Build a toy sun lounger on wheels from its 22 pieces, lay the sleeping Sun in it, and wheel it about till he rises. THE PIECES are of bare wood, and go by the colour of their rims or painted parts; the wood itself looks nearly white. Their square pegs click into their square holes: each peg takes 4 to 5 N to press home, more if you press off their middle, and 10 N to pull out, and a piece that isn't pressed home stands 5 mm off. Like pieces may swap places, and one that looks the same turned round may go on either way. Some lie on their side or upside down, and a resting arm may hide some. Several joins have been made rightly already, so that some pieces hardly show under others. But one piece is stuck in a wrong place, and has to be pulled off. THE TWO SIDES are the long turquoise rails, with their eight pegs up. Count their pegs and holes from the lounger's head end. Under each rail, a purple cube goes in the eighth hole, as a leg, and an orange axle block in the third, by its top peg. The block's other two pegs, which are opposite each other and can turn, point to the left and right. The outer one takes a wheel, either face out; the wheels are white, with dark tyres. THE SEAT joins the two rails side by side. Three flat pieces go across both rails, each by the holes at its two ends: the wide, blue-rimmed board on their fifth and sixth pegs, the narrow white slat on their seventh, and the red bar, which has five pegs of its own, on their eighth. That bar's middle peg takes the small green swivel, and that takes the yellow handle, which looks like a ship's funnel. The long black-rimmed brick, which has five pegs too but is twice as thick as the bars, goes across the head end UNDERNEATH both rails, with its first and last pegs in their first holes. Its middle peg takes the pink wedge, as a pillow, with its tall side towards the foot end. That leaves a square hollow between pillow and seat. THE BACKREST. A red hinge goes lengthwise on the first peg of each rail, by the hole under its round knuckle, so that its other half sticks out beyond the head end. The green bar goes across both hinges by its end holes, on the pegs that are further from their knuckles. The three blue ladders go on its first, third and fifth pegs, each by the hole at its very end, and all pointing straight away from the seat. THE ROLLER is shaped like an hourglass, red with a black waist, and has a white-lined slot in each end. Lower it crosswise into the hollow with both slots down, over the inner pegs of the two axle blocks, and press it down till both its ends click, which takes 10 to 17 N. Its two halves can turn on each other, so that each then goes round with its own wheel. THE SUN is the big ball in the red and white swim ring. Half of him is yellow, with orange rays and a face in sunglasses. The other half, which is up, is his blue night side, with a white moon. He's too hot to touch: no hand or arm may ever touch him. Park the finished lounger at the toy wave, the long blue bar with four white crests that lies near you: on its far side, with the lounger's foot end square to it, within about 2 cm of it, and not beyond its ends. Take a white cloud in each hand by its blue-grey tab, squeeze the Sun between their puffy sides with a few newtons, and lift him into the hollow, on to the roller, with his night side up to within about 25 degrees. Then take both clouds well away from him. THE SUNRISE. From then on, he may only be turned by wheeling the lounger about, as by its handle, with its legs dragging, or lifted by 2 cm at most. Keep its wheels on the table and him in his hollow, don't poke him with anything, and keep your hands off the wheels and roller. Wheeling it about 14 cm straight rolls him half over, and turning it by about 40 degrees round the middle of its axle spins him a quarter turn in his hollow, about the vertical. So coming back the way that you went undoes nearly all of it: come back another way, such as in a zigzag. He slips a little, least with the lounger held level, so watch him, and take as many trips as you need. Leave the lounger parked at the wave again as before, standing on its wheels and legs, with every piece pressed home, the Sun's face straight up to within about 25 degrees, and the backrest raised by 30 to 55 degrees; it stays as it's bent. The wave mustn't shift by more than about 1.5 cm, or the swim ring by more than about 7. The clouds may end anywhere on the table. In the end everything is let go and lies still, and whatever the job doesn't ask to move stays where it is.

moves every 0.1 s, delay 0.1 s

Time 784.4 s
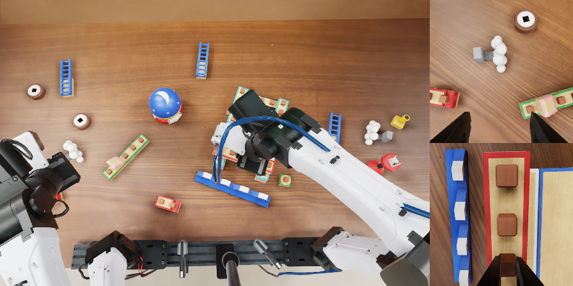C572 R518668299482598510534497594013 L410654290470582548584500554043

R501516492495498498490
R501515492495498499490
R501515492495498499490
R501513492496499499490
R500508495497499499490
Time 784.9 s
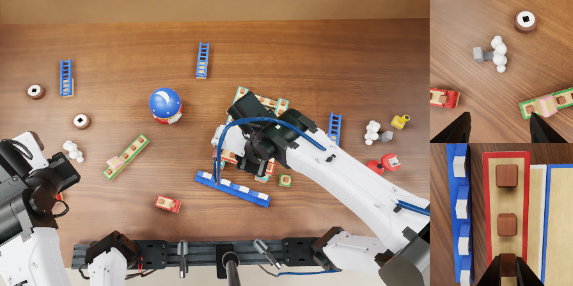C572 R518671298483598507533499595013 L410654290470582548584500554043

R499503497
hold
hold
hold
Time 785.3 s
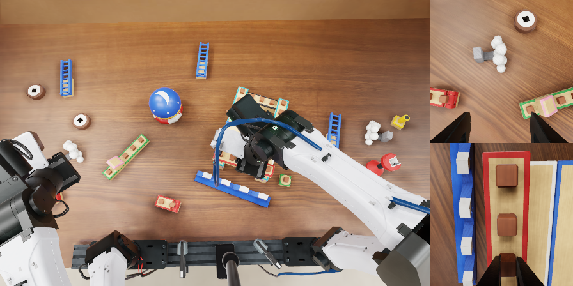C572 R518672297483598505532501595013 L410654290470582548584500554043

hold
R500505500
R500509500
R501510500
R502510499
R501509500
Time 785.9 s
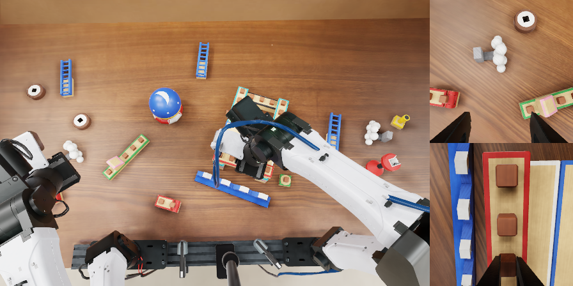C572 R518674297483598505532501595013 L410654290470582548584500554043

R501510500
R501509500
R501509500501500499490
R501509500
